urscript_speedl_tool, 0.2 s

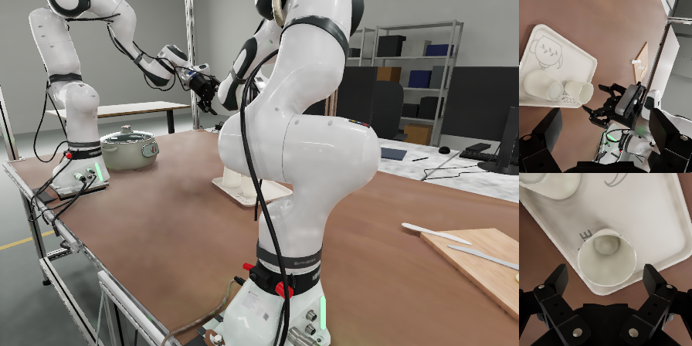R -35 357 1091, 0 100 -1, 100 0 3, 88. L -163 160 1335, 68 55 -48, 54 -82 -19, 88. Camera 469, 0 33 95, 100 0 0

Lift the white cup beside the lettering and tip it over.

speedl(in_tool([0.000, 0.000, 0.000, 0.00, 0.00, 0.00]), a=5) # right
rq_move(0) # right
speedl(in_tool([0.005, 0.014, -0.014, -0.11, 0.00, -0.01]), a=5) # left
rq_move(0) # left
